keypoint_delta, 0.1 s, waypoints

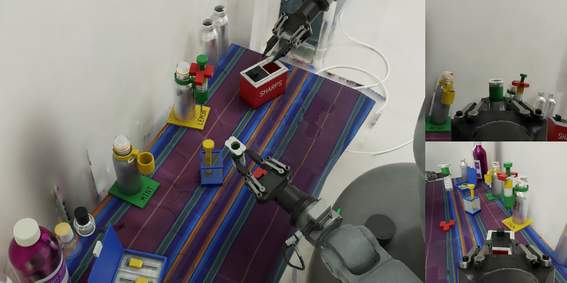R 141 944 1024, -64 46 -61, -68 3 74, 30. L 50 902 689, -68 -3 73, 72 -23 66, 25. Camera 1068, 0 78 62, 100 0 0

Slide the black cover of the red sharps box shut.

R495494488500510505497510514 L500501500483505483519493516
